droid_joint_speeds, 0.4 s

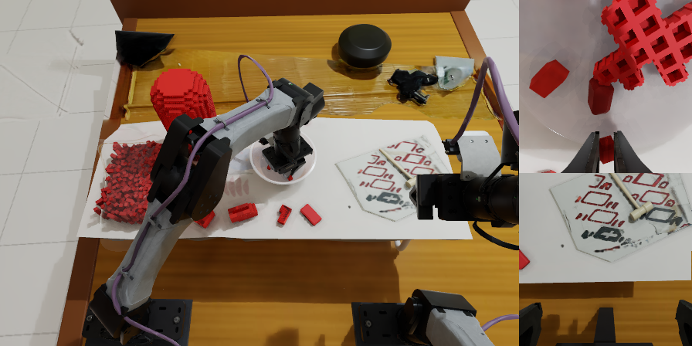R joints -6 53 60 -73 -3 -6, 195 -289 221, 41 1 -91, 0 -100 -1, 89. L joints -40 144 122 -73 9 -70, 338 -42 19, -16 -6 -98, 50 -87 -3, 9. Camera -1 0 700, 44 4 -89, 2 -100 -4

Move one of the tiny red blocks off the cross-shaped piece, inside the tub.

[0.00, 0.00, 0.00, 0.00, 0.00, 0.00, 0.01, 0.00, 0.00, 0.01, 0.00, 0.00, 0.00, 0.97]
